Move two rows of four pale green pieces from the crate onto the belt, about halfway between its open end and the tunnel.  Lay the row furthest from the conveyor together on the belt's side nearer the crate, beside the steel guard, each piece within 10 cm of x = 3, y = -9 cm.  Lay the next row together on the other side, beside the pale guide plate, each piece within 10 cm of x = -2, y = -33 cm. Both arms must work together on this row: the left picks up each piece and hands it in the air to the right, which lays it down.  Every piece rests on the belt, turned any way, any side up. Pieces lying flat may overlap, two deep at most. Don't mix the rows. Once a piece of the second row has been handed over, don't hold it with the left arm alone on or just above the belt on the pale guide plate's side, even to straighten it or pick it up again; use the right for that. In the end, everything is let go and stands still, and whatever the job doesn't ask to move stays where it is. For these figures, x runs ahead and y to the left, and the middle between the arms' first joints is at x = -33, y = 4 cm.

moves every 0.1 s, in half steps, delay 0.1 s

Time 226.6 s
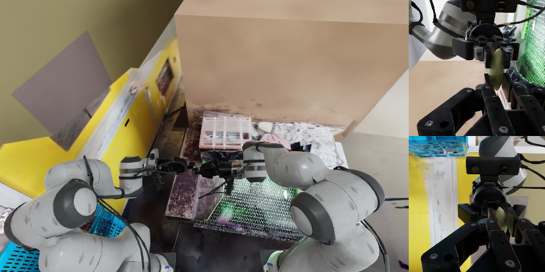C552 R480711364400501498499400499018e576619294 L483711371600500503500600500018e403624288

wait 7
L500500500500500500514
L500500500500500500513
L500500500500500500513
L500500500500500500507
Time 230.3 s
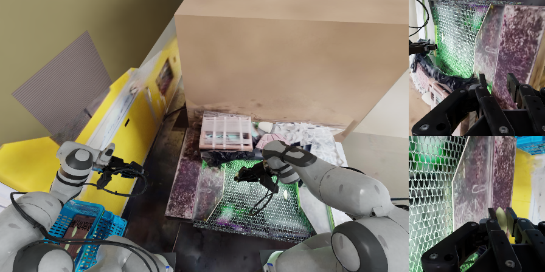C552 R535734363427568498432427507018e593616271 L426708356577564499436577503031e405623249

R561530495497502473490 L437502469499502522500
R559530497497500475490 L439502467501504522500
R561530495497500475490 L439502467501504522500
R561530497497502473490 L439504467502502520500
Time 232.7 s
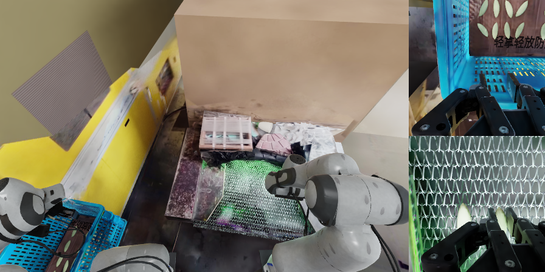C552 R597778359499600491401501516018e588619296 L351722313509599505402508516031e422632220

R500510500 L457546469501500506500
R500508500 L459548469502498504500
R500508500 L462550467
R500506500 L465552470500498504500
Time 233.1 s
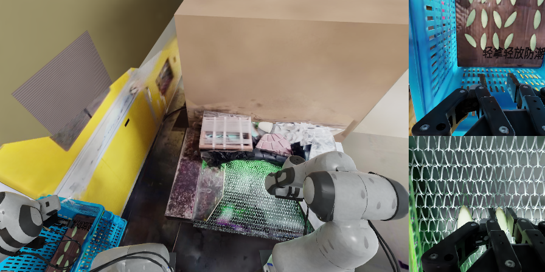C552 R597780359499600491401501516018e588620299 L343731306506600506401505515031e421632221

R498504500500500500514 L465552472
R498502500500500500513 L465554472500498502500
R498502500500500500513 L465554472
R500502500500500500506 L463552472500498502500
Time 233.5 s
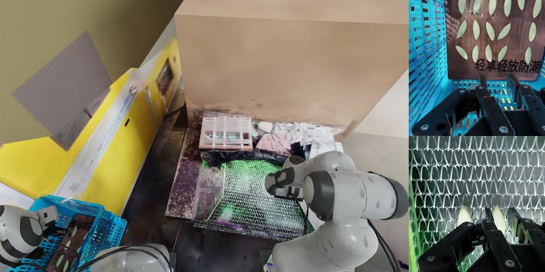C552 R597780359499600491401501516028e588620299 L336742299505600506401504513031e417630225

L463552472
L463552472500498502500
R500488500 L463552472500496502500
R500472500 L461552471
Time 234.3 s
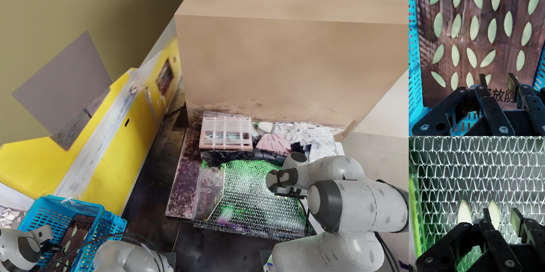C552 R596772359498600490401500516032e588618291 L322764287503600506400503508031e402632231

R487442511493496507500 L463554476500494500500
R480448514491496509500 L459554471500494502500
R478448520489496509500 L461552475500494502500
R480448520487494509500 L468556480
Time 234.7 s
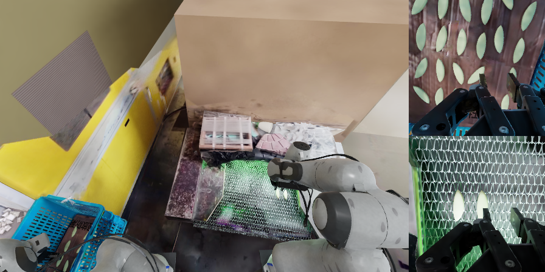C552 R593760363494599485401496513032e588616284 L315775281503600506400503503031e393639228

R480452516489494509500 L474554483500496500500
R484460514491496507500 L479548490
R487468511493498505500 L483536492
R491484505 L489518495
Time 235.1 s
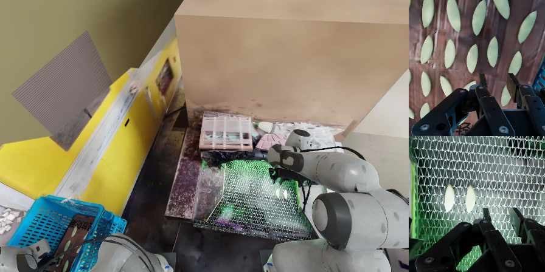C552 R590751366490597478401492511032e588616283 L311786278503600506400503501031e386647226

R498494500 L494518499
R500502496 L496520500
L496524504
L496518502
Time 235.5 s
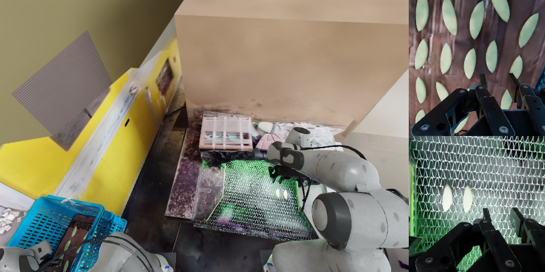C552 R589750367489597477401491511032e588616284 L310790277503600506400503501031e383650225

L496512500
L496512502
L496514502
L496516502
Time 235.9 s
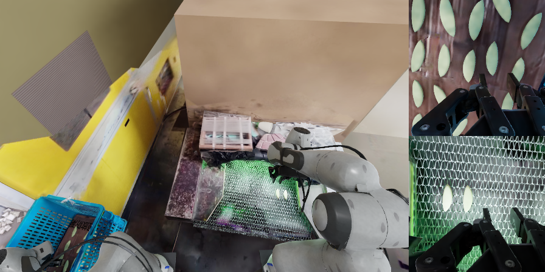C552 R589750367489597477401491511032e588616284 L310793277503600506400503501031e381652225

L496508500
L496502502
hold
hold
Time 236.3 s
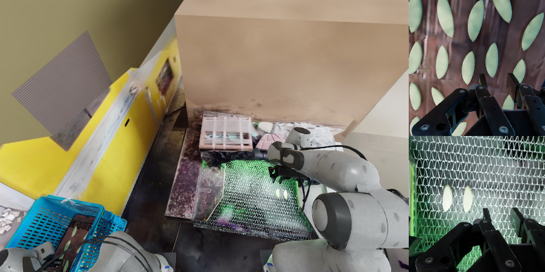C552 R589750367489597477401491510032e588616283 L310795277503600506400503501031e380653225

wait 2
L498510500500498500500
L500522502
L500538504
L500540504
L498526502
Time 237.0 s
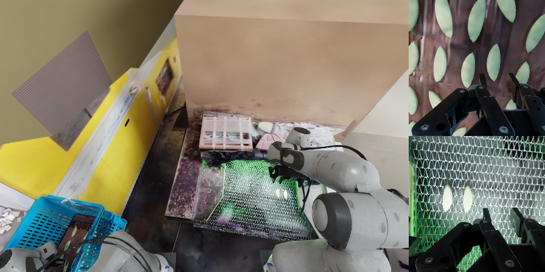C552 R589750366489597477401491510032e588616283 L310800278503600506400503500031e378656225

L498518502
L498518500
L500516502
L498516502
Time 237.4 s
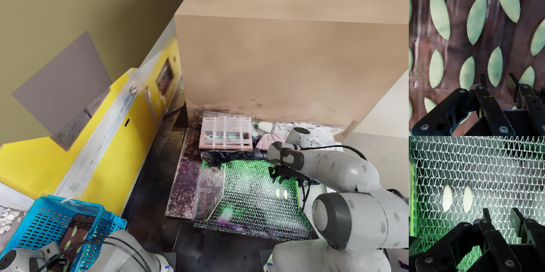C552 R589750366489597477401491510032e588616283 L310804278503600506400503500031e376659225

L498512500
L500516502
L500514502
L498514500
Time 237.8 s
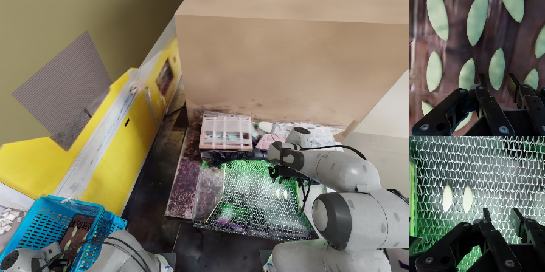C552 R589750366489597477401491510032e588616283 L310807278503600506400503500031e375661225

L498514500
L500512502
L500510502500500500468
L500510502500500500468
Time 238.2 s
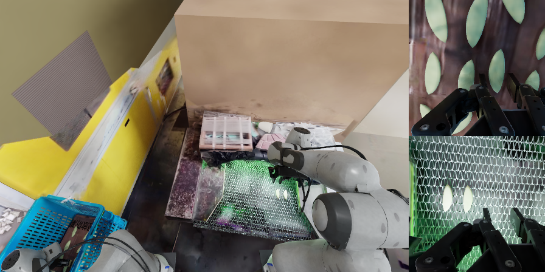C552 R589750366489597477401491510032e588616283 L310807278503600506400503500031e374661225

L500510502500500500470
L498504500500500502480
L498504500500500502481
L500504500500500500481
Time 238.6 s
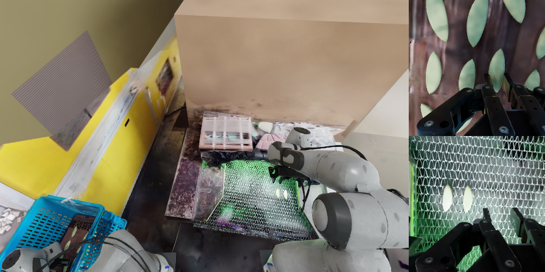C552 R589750366489597477401491510032e588616283 L310807278503600505400503500019e374661225

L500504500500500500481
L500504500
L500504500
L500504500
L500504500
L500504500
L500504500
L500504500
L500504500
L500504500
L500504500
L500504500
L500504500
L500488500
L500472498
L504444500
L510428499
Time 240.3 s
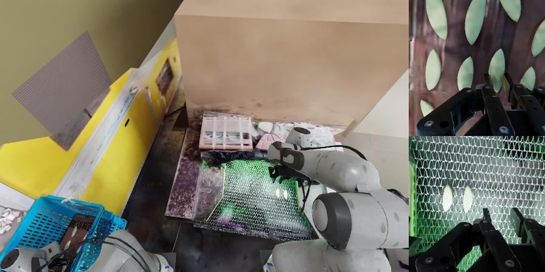C552 R589750366489597477401491510032e588616283 L309804279502600505400502499018e376658226

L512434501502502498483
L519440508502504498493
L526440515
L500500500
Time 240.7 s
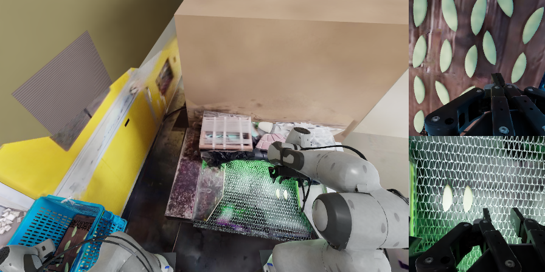C552 R589750366489597477401491510032e588616283 L312790280502600506400502501000e382650226

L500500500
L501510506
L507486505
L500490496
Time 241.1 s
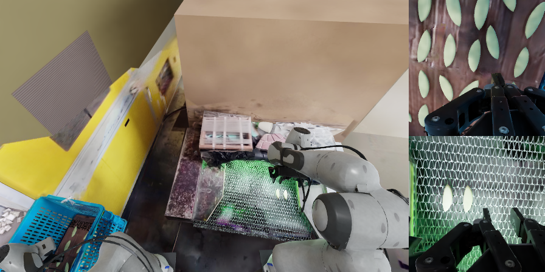C552 R589750366489597477401491510032e588616283 L312789281502600506400502501000e383649226

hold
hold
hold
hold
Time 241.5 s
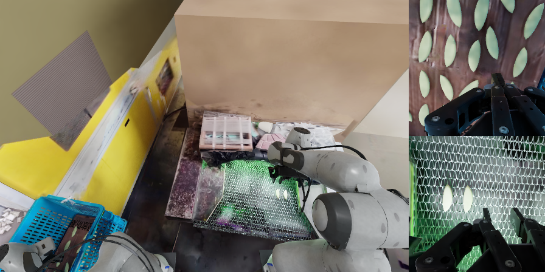C552 R589750366489597477401491510032e588616283 L312789281502600506400502501000e384648227

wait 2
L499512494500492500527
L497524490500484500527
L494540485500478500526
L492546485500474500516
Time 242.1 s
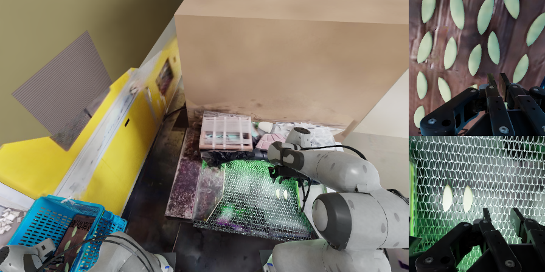C552 R589750366489597477401491510032e588616283 L312792279503600506400503493015e383650226

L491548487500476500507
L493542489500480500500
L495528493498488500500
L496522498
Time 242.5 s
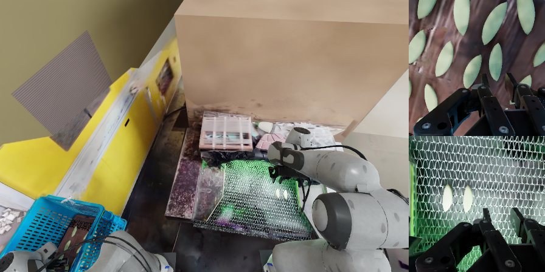C552 R589750366489597477401491510032e588616283 L311801276503600507403504477027e378655226

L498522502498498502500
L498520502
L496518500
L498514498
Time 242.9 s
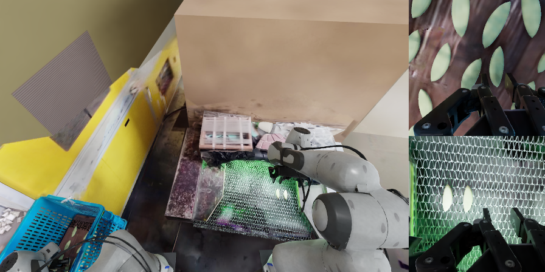C552 R589750366489597477401491510032e588616283 L311805276503600506403504475027e376657226

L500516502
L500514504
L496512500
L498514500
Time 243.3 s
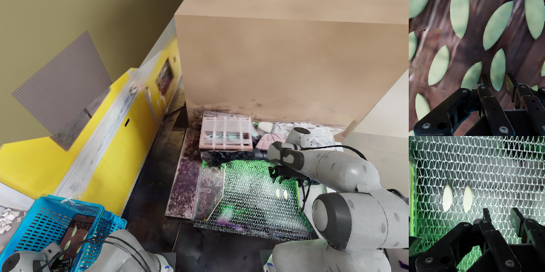C552 R589750366489597477401491510032e588616283 L311807276503600506403504475027e375659226

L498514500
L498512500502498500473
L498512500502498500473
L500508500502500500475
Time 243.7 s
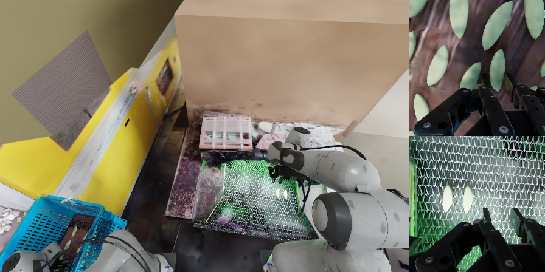C552 R589750366489597477401491510032e588616283 L311807276503600506403504475022e375659226

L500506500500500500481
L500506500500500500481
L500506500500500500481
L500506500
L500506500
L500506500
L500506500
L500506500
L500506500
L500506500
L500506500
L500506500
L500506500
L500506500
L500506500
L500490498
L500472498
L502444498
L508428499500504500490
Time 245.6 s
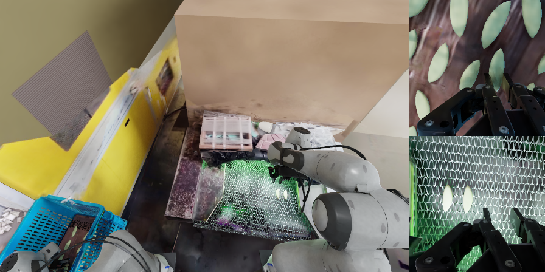C552 R589750366489597477401491510032e588616283 L311804276502600506403504475018e376657226

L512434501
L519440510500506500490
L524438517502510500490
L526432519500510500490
